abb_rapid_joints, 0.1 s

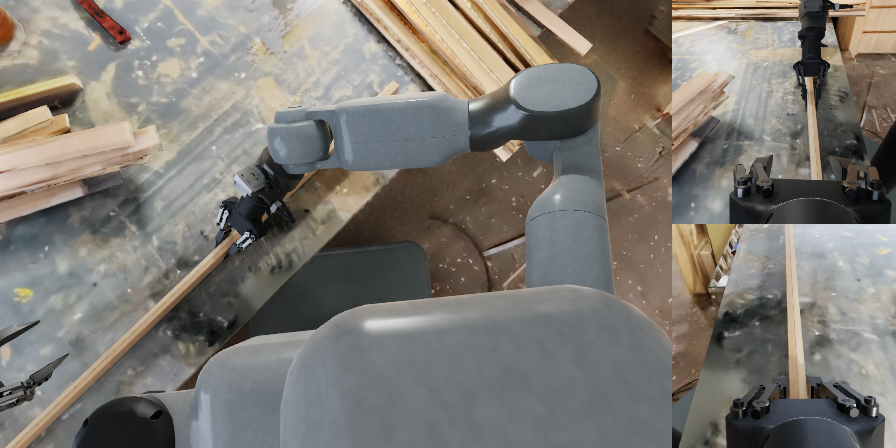R joints 10 73 -74 92 40 -15 -46, 235 212 23, -45 56 -70, 78 62 -1, 23. L joints 157 -60 -117 -116 -45 -5 80, 109 432 217, 44 -55 -71, -79 -62 0, 66. Camera 119 12 973, 15 -2 -99, -11 -99 0
T_ROB_R: MoveAbsJ [10.0,73.3,-74.0,92.1,39.9,-15.2,-46.0], vmax, fine, tool0;
T_ROB_R: g_MoveTo 23.4;
T_ROB_L: MoveAbsJ [156.8,-60.5,-117.0,-116.2,-44.7,-5.3,79.7], vmax, fine, tool0;
T_ROB_L: g_MoveTo 66.1;

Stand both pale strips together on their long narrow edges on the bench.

T_ROB_R: MoveAbsJ [10.1,73.2,-74.0,92.1,39.6,-15.2,-45.8], vmax, fine, tool0;
T_ROB_R: g_MoveTo 35.6;
T_ROB_L: g_MoveTo 66.3;
